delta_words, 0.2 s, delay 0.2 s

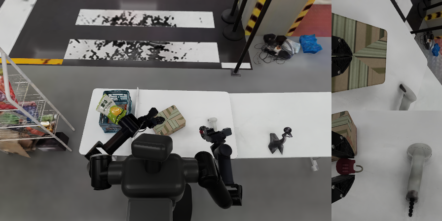R 270 1379 573, -22 84 50, 23 54 -81, 30. L -18 1370 665, 63 66 42, 56 0 -83, 0. Camera 1513, 0 88 48, 100 0 0

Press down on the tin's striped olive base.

R right 53 up 13 near 5 tipnear 4 cw 2 tipright 5 close 12 L left 3 up 9 away 1 tipaway 1 tipright 1
